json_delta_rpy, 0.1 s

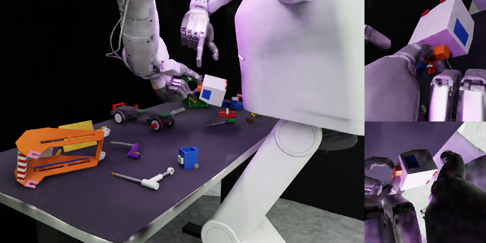R 325 -24 244, -11 -12 -99, -6 -99 13, 89, tips -52 -44 202, -52 -148 200, -18 -75 99, 1 -78 91, 19 -87 80. L 309 32 171, -68 -71 -16, 34 -12 -93, 12, tips -39 85 193, -39 105 194, -17 75 101, 3 76 93, 21 82 84. Camera -227 922 338, 54 -80 -26, -83 -56 0

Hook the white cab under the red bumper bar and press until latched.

{"right": {"position": {"x": -5.1, "y": 3.6, "z": 0.4}, "rotation": {"roll": 0.0, "pitch": -1.3, "yaw": 2.0}, "grip": 0.97}, "left": {"grip": 0.00}}
